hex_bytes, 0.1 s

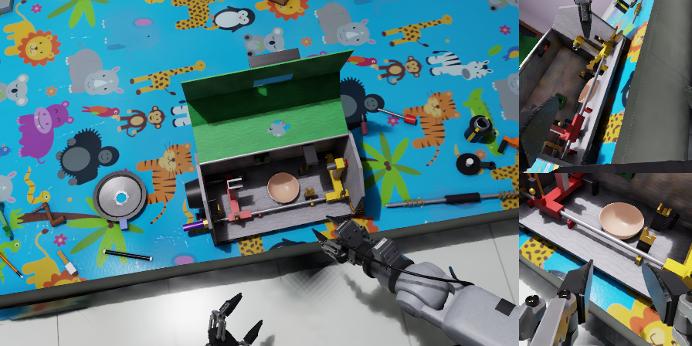R 143 1256 351, -52 61 59, 73 -4 69, 45. L -16 1300 175, 61 11 78, 43 78 -45, 99. Camera 1605, 0 93 36, 100 0 0

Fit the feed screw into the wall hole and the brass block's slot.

7A98B878081B7DB7938BD80080080080080080000F
